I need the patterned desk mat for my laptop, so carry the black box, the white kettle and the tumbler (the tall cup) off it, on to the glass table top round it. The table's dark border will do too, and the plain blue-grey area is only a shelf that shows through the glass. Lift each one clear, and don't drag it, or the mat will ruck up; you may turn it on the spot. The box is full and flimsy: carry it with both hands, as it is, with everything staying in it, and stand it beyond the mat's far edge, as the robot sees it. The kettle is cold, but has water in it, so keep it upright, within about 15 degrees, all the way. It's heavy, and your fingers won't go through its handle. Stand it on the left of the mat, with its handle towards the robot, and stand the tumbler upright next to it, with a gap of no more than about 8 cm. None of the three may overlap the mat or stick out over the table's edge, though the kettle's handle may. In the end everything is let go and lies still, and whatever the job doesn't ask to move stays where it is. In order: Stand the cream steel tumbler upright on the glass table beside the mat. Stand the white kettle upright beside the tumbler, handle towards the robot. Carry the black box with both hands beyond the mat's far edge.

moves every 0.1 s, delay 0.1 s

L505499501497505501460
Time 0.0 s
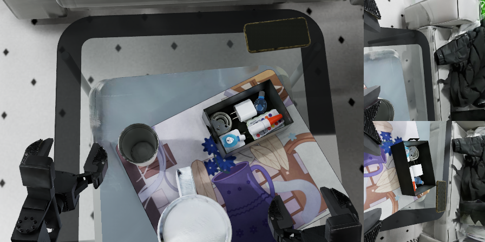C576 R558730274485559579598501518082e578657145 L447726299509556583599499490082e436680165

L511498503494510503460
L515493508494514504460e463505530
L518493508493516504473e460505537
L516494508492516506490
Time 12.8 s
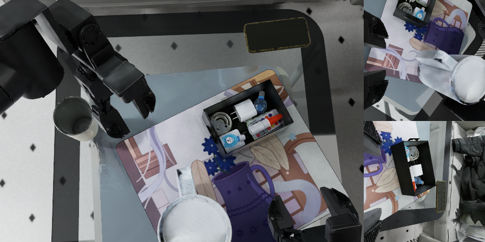C576 R558730274485559579598501518082e578657145 L482710299529587460425494434037e410642260

L521496480499516498500e513492512
L516497487500511499500
L516499485500511499500
L520499480500515498500
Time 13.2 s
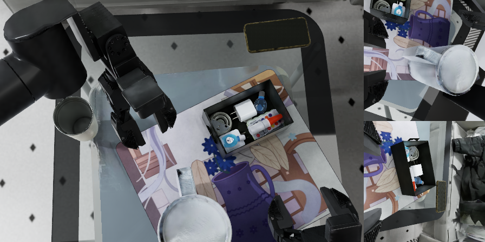C576 R558730274485559579598501518082e578657145 L488710293524586454415495447037e414640263

L518499483499512498500
L514500485499510498500e510493508
L513502484499510499500e510491509
L514500485500510499500
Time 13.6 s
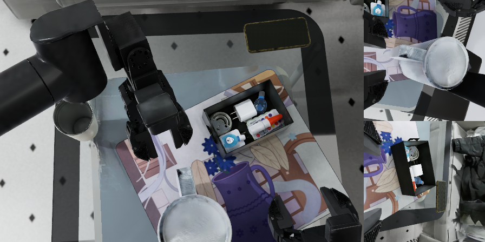C576 R558730274485559579598501518082e578657145 L496710285518585450407498463037e419640266

L511500489500507499500
L509500491500506499500
L508501492500506499500e508492506
L506501493500505500500e507490506
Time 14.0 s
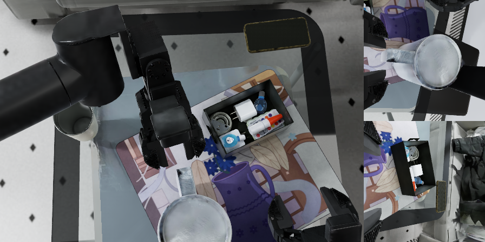C576 R558730274485559579598501518082e578657145 L500710281515584448404500472037e422639268

L503500496500503501500
L504500496500503500500
L505500495500504499500
L505500495500504499500e506492505
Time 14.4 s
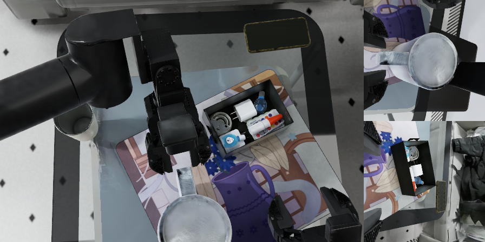C576 R558730274485559579598501518082e578657145 L502709279513584447403500477037e425637269

L503501497e505490505
hold
hold
hold
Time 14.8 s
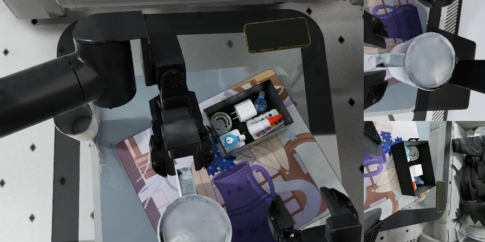C576 R558730274485559579598501518082e578657145 L503710278512584447402500479037e426635270

hold
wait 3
L501510493500500500519
L502520487500500500519
L502525482499501501515
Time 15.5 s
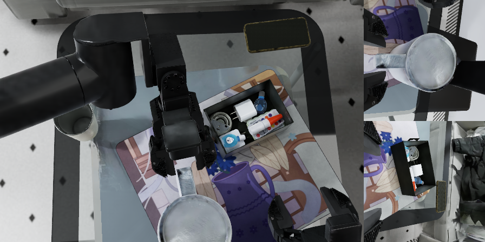C576 R558730274485559579598501518082e578657145 L504713276512584448402501479050e426636270

L501524483499501501506
L502520485
L501517488
L501510492
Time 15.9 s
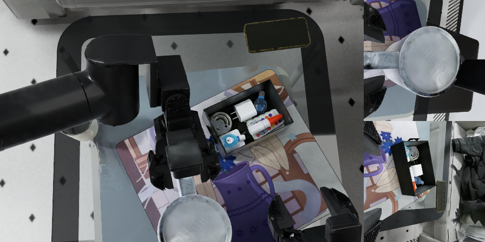C576 R558730274485559579598501518082e578657145 L504721271511584447402500480055e426640269

L501508493
L501508494
L501509493
L501508493
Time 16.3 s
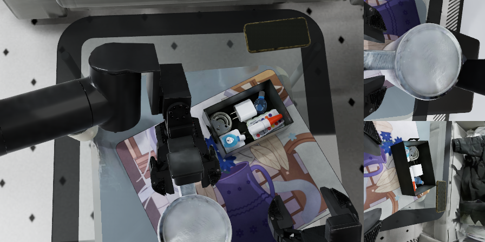C576 R558730274485559579598501518082e578657145 L504724270511584447402500480055e427641268

L501508494
L500508494
L500508494
L500505495
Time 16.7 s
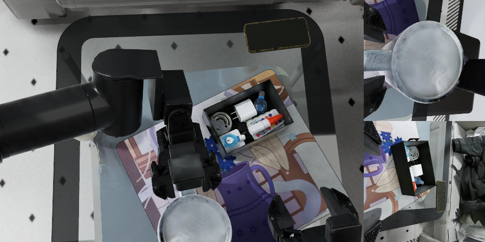C576 R558730274485559579598501518082e578657145 L505726268511584447402500480055e427642268

L500503497
L500501498
L500501498
L500501498
L500501498
L500502499
hold
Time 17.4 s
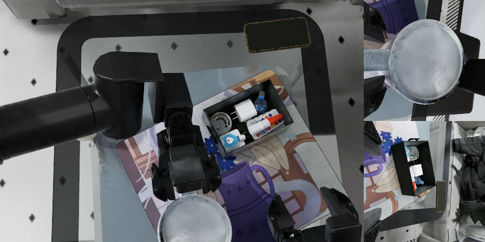C576 R558730274485559579598501518082e578657145 L505727267511584447402500480055e427643268

hold
hold
hold
L500501499500501500460
L500501500500501500460
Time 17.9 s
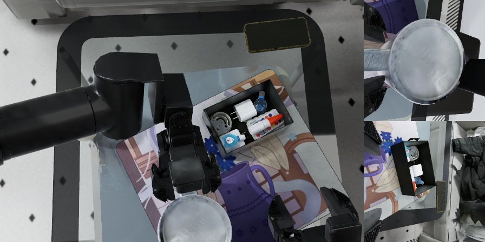C576 R558730274485559579598501518082e578657145 L505727267511584447402500480048e427643268

L500501500500500500460
L499501499499500500470
L500501499499500500472
L500501499500500500472
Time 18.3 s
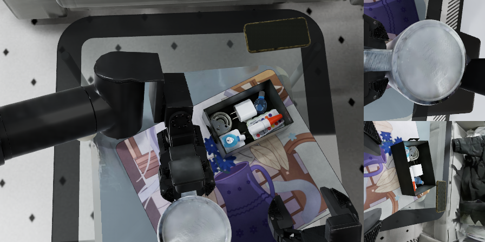C576 R558730274485559579598501518082e578657145 L505727268511584447402500480029e427643268

L500500498500500500472
hold
L500491499
L500482499
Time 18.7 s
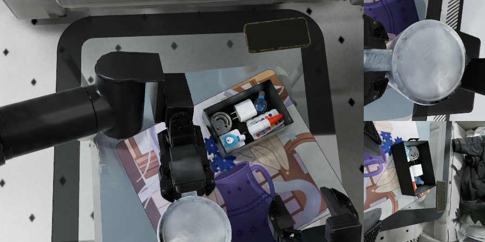C576 R558730274485559579598501518082e578657145 L505727267510584447402500480029e427642268

L500473500
L502468502
L502477502
L502489501
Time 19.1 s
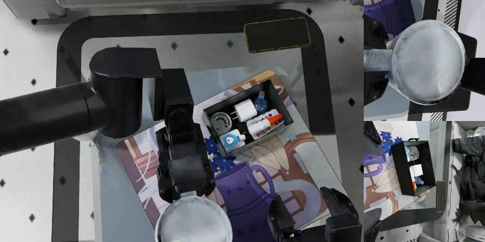C576 R558730274485559579598501518082e578657145 L505719267510584447402500480029e425639268

L501495501
L501495500
L501495500
L501495500
L501496501
L501496501
L501496501
L501496501
L501496501
L501496501
L501496500
L501498500
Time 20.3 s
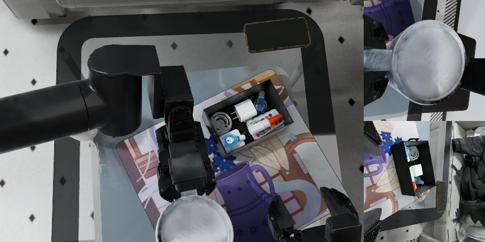C576 R558730274485559579598501518082e578657145 L505718267510584447402500480029e424639269

hold
hold
L495499501500496500490
L490499503500492500490
L481499505500486500490
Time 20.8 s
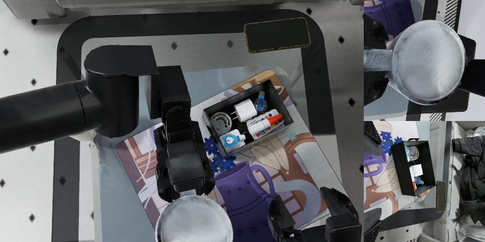C576 R558730274485559579598501518082e578657145 L503718267513584447403499475029e420638267

L476499505500481500490
L472499504500479500490
L473499503500480500490
L475499501500480499490
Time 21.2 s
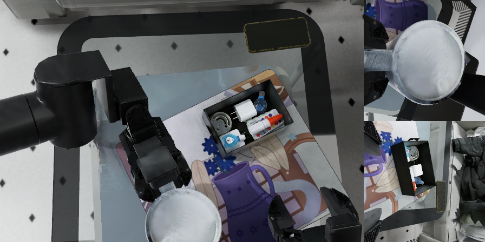C576 R558730274485559579598501518082e578657145 L492718269527584453414499449029e405635259

L475499501500480499490
L475499499500480500490
L476500497499480500490
L478500495499480499490e472499463
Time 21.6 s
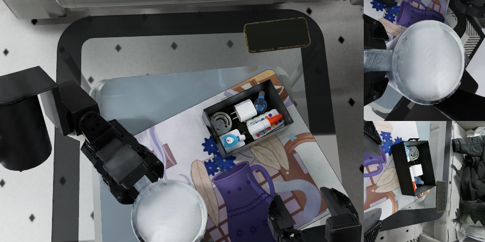C576 R558730274485559579598501518082e578657145 L484718270538584462430500429029e393633248

L478500495500479500490e474499462
L479500494500479500490
L481499493500480499490
L481500493499480499490
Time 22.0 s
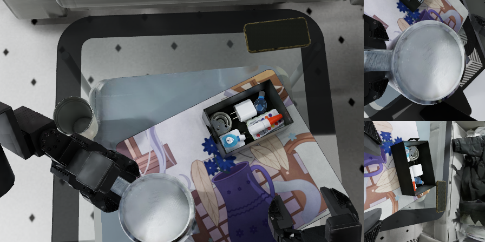C576 R558730274485559579598501518082e578657145 L474717269549584477458500409029e382631232

L481500492499480500490
L482500492500480500490
L484500491500481500490
L485500490500481500490
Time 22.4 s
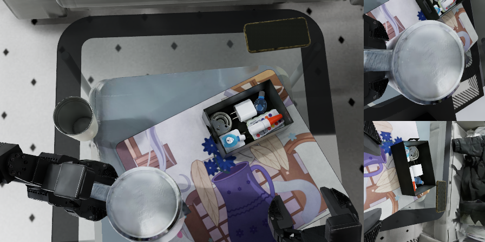C576 R558730274485559579598501518082e578657145 L466718267554584492486500401029e377626219

L486500490500480500490
L487500490500480499490
L488500489499481499490
L489500488499481500490
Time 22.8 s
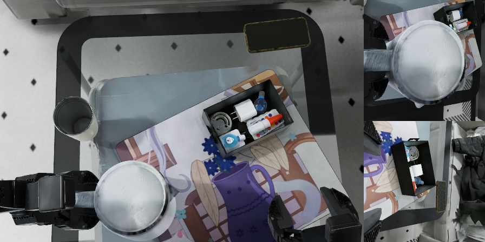C576 R558730274485559579598501518082e578657145 L460717265555583509515500401029e374622206

L490500489500480500490
L492500489500480499490
L493501489499481499490
L494501489499481499490
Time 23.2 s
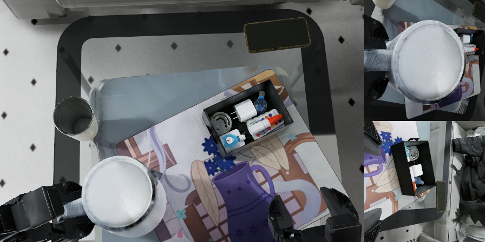C576 R558730274485559579598501518082e578657145 L456718261550583524544500410029e374618197

L495500490500480500490
L496499490500480500490
L499499490500481499490e501490491
L500499491501481499490e501491495
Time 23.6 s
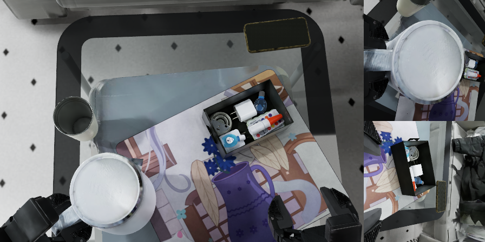C576 R558730274485559579598501518082e578657145 L453718259540583538568500427029e374615191

L499499491501481499490
L500500491500481499490
L502500492500480499490
L503499494500481499490
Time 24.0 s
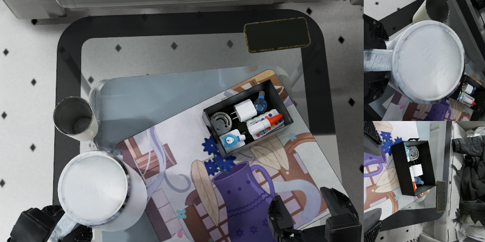C576 R558730274485559579598501518082e578657145 L451718256526583549587502451029e374615191

L506498494500481498490
L506499495501481498490
L506499495501481498490
L507499494500481499490
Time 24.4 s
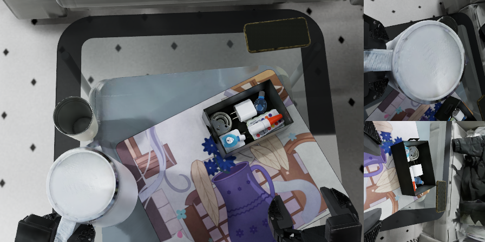C576 R558730274485559579598501518082e578657145 L451718255512582555598501478029e374620196

L507499496500481499490
L509499498501482498490
L508499499501482499490
L507499500501481499490
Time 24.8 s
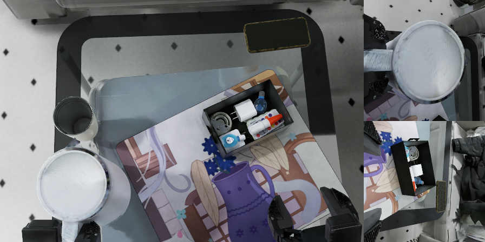C576 R558730274485559579598501518082e578657145 L451718254495582556600501508029e376632206

L508499501502481499490
L509499502502486497490e513537496
L507499503502491497490e508528468
L501497502501494500490
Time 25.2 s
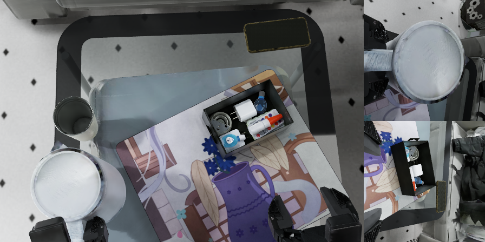C576 R558730274485559579598501518082e578657145 L454718255485582555596499527029e381647208

L495499501501487502490
L501497502501489501490e539546408
L496498501501490501490e534535422
L483500499500490504490e523517442
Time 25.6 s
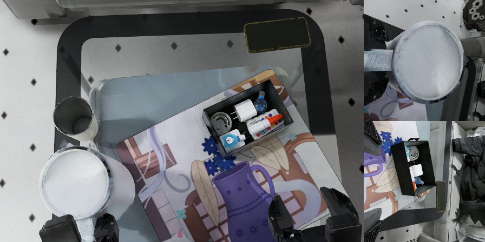C576 R558730274485559579598501518082e578657145 L458717256484582555595497532029e386656193

L482500498500493504490e511504468
L492498499501497501490e501499492
L498497502
L500497502
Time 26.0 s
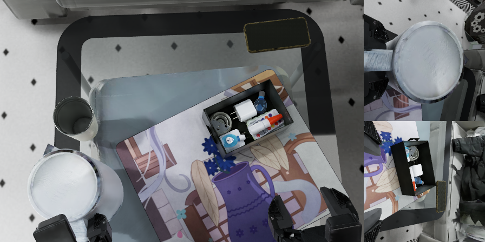C576 R558730274485559579598501518082e578657145 L454718255478582552592500538029e391659182

L500496503
L500496503
L500496503
L500496504
L499496504
L500496503
L500497503
L500497503
L500502504
L501507505
L501509504502499501490
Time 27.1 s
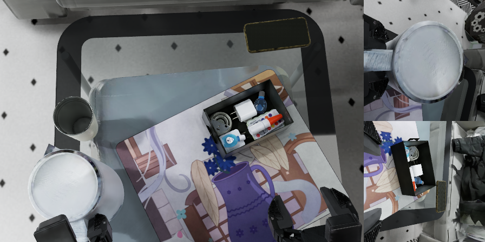C576 R558730274485559579598501518082e578657145 L454720255478582552592500538029e392660181

L501507504e512509486
L501505504e512507485
L500505502
L499503502
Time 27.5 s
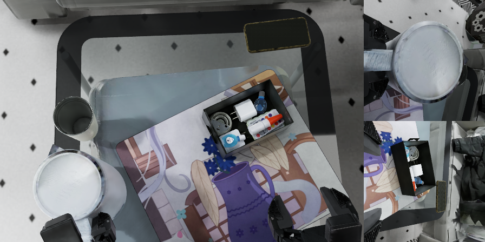C576 R558730274485559579598501518082e578657145 L455723255478582553592500539029e395662178

L499502502
L500503502e509503488
L500504502e511504485
L499502501
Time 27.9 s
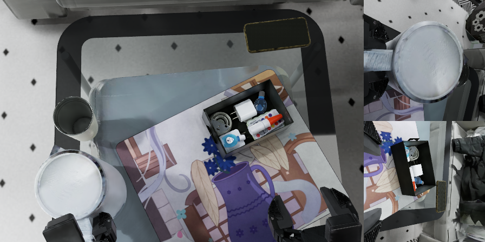C576 R558730274485559579598501518082e578657145 L455726256478582553592500538029e396663176

L498499502
L499497502
L499497502
L499498502
L499498502
L499498502
L499497501
L500497501
L500498501
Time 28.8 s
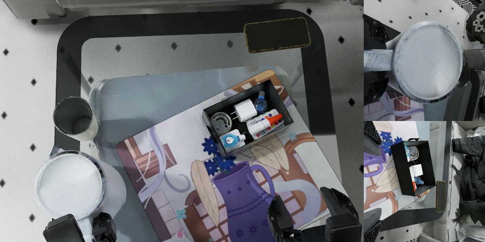C576 R558730274485559579598501518082e578657145 L454726256478582553592500539029e398663174

L500498502
L500498502
L500498501
R500500500500500500460 L500499501501500501528
R500500500500500500460 L500500501501500501528
R500500500500500500460e514498503 L501500500501500500525
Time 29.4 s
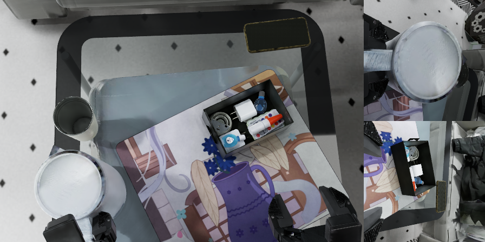C576 R558730274485559579598501518065e579657145 L454726257477581554592500539044e398663173

R500500500500500500474e513498503 L501501499500500500511e504501494
R499500500500499500491 L502488494499504500500e497493494
L503473490498507500500
Re520497505 L502473490499507500500
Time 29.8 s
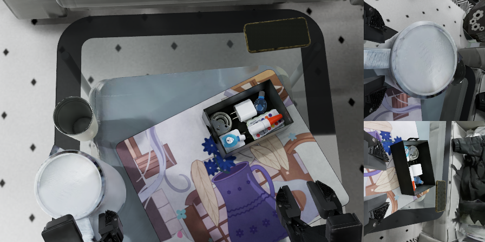C576 R559729274485559579598501518039e583656146 L455720256480581555594499535055e397662173

Re525496507 L503473491499506500500
L504471489498506501500e494490498
R499502498 L504471492499506501500e498494495
R499501498 L514487503499505500500
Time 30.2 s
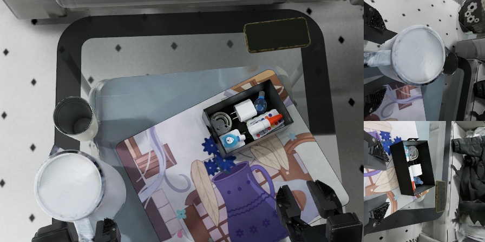C576 R559729274485559579598501519039e589656148 L457708253485581556596500527055e397661173

Re514497505 L525500513500505500500
Re517497506 L532503521501504500500
L519502513e568537477
R499502506498499500500 L517503514500501499500
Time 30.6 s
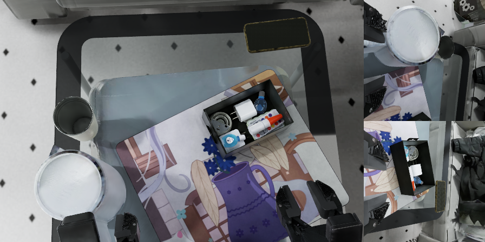C576 R559729274485559579598501519039e592656150 L467708258488581557598499522055e416674169

R499503513497498499500 L523506518500504501500
R500499521498498498500 L529506522500505500500e559526512
R500498516 L521504516e534515512
R500498519498498499500e509517521 L519506517e527511516
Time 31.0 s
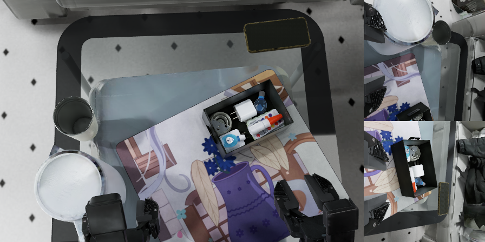C576 R558731278484563576598500521039e593661155 L475709265491581558599500516055e435682169

R500502523495497498500e510523530 L523510520e528512520
R501498531496496497500 L528511523500502500500e527512525
R500497524498498499500 L521507516
R501498523498498499500 L520508517499500500500
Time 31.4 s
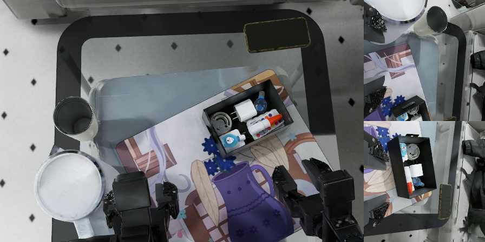C576 R558731288482568571597500525039e596670167 L484713273491581558599500515055e448687178

R500504523496497498500 L522512521
R501501530496496497500 L525514525498498500500
R499500522497497499500 L518510517
R498501522497497499500 L518510518e504504522
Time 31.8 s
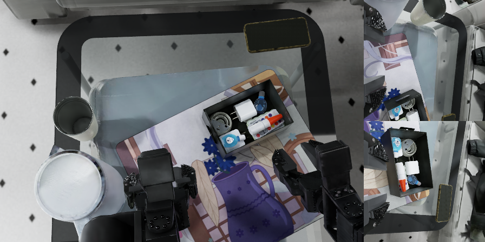C576 R558732297481572566596499529039e597677180 L491717282490582556598500518055e454689187

R498505522495497498500 L520514522499499500500e499505529
R499504529495496498500 L522516526499498500500
R498502521497497499500 L515511518
R500503520497498499500 L516512517
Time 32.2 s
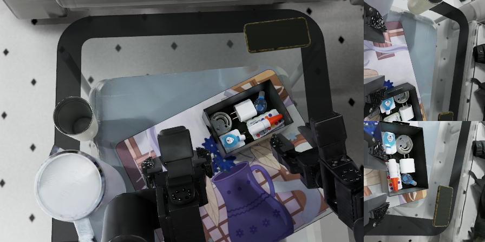C576 R558734305480577561594499533039e597681195 L498722290489583555598499521055e455690197

R498507521495497499500 L521515521499499501500
R499506528495496498500 L523517524498498501500e499499540
R499504520497497498500 L517511518
R498505519497498499500 L515514516499499501500
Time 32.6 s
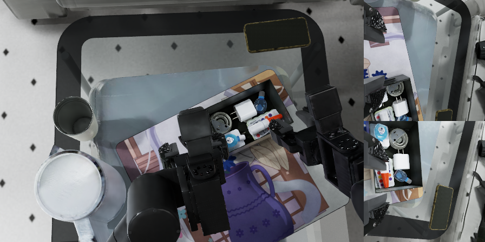C576 R557737314479581555593499537039e597682208 L506727299488584553597499523055e455690209

R498509519495497499500 L518520517498496500500
R499507523496497498500e507492536 L520520517498496500500
R500506519497497498500e507491530 L517515515
R501505515497498498500 L513513510499498501500
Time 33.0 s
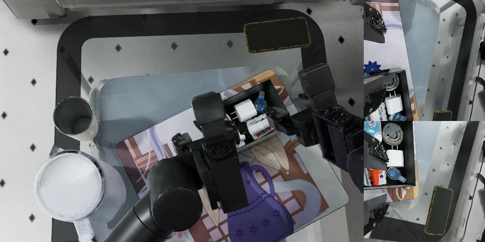C576 R557740320478584549591500540039e598680219 L512735305486585551596499529055e456688219

R500504511 L510512507499497501500
R500503509498499499500 L509511505499498501500
R499504507e505493512 L507509504499499501500
R499502506e507493511 L506507503499499501500
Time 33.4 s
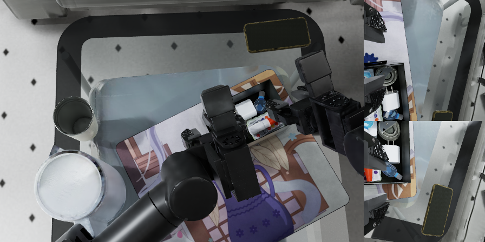C576 R556741324478586547591500542039e599678225 L515739308484586549594499533055e456686227

R502502505499499499500 L505506502
R500502505 L505506502499499501500
R500501506 L505507502
R500502505499499500500 L504506503500499501500
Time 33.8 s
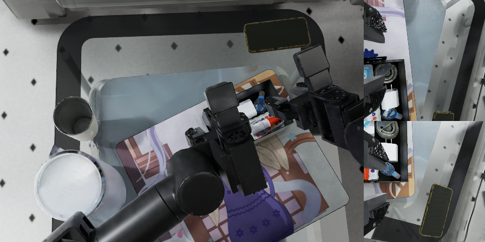C576 R557742326478586546591500543039e600676228 L517741309483587547594500535055e456684231

R500501503 L503505500
R500500502 L502503499
L501501498
hold
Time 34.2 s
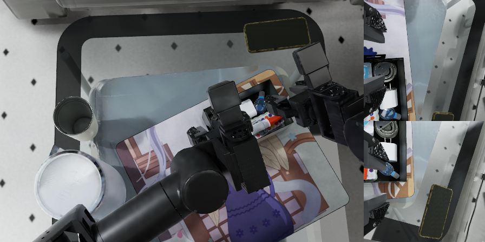C576 R556743326478587545590501543039e600676230 L517742310482586547593500536055e456683233

L501501499
L501502499
L500502498
L500502498
L500502498
L501502498
L501501498
L500501498
L500502498
L500502498
R500510500 L500513498499500500483
R500519500 L500521498499499500483
R500522497 L499523496499498501486
